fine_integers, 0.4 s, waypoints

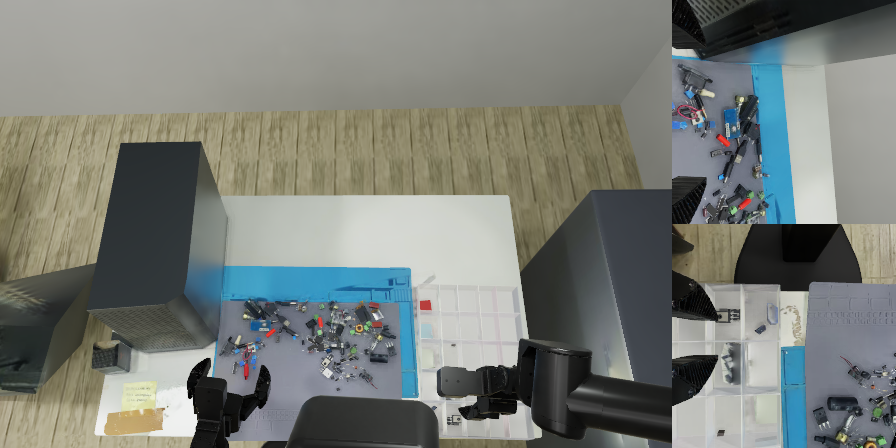R 192 -232 104, 1 21 -98, 100 -6 0, 31. L 275 235 107, 82 -10 -57, -14 -99 -2, 105. Camera 50 21 1263, 42 0 -91, -2 -100 -1
19206,-23247,10388,-21752,-20521,-2263,3101,27547,23483,10713,27325,-2110,14408,10520

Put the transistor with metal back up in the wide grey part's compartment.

19768,-23449,10556,-21821,-20508,-2301,3124,27547,23483,10713,27325,-2110,14408,10520
